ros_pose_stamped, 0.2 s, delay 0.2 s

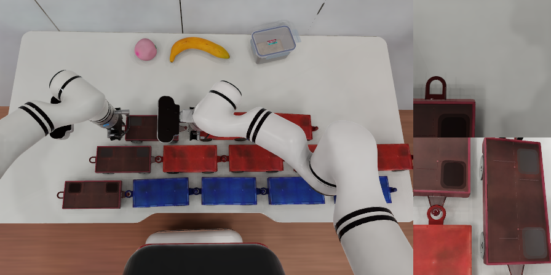R 393 6 56, 18 17 -97, 98 0 18, 21. L 394 205 39, 9 0 -100, 100 3 9, 19. Camera 149 -8 858, 25 -3 -97, -2 -100 3
right_pose: {position: {x: 0.3934, y: 0.0064, z: 0.0562}, orientation: {x: 0.697, y: 0.707, z: 0.125, w: 0.002}}
right_gripper: {position: 0.0207}
left_pose: {position: {x: 0.3937, y: 0.2048, z: 0.0393}, orientation: {x: 0.697, y: 0.715, z: 0.031, w: 0.034}}
left_gripper: {position: 0.0186}

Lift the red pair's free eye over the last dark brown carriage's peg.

right_pose: {position: {x: 0.3910, y: 0.0249, z: 0.0525}, orientation: {x: 0.696, y: 0.707, z: 0.126, w: 0.001}}
right_gripper: {position: 0.0000}
left_pose: {position: {x: 0.3936, y: 0.2046, z: 0.0392}, orientation: {x: 0.697, y: 0.716, z: 0.030, w: 0.034}}
left_gripper: {position: 0.0000}
